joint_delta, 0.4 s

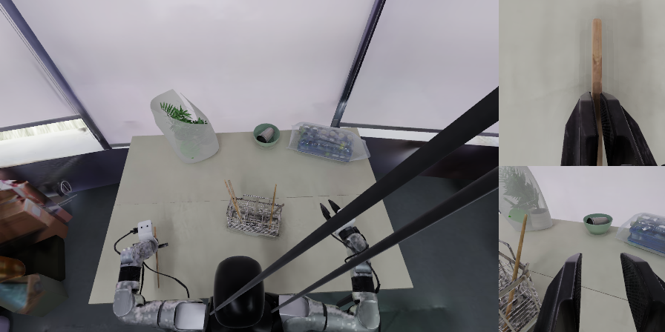R joints 17 -80 -28 -4 83 6 28, 325 -296 243, 93 35 -9, 35 -94 -2, 28. L joints -19 79 -3 8 -99 61 23, 287 336 59, 46 10 -88, 23 -97 1, 5. Camera -89 -15 1108, 56 -2 -83, -4 -100 0

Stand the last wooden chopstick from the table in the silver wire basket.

R500500500500500500500499 L730556805394510473281495
